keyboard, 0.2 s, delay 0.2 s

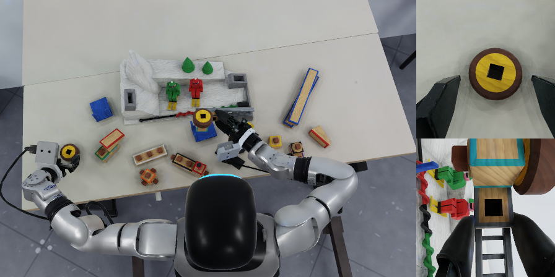R 24 895 351, -75 6 66, 9 -98 19, 31. L -407 983 266, 9 71 70, 99 -2 -11, 65. Camera 1013, 0 95 31, 100 0 0

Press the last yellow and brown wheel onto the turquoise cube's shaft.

R> x14 L> f4 w5
